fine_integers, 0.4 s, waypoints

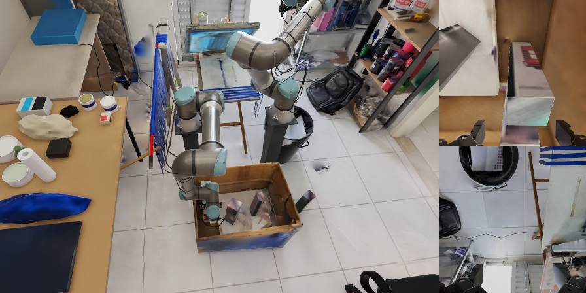R 372 -348 426, 48 -2 -88, 3 100 -1, 88. L -319 197 -451, 54 3 -84, -2 100 2, 87. Camera -1037 220 1119, 60 -7 -79, -12 -99 0
37205,-34824,42588,369,26443,-171,8758,-31896,19671,-45130,-184,25690,373,8733

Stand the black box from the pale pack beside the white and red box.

37206,-34825,42591,369,26443,-172,8760,-35656,7231,-36165,-8793,26382,1308,8760
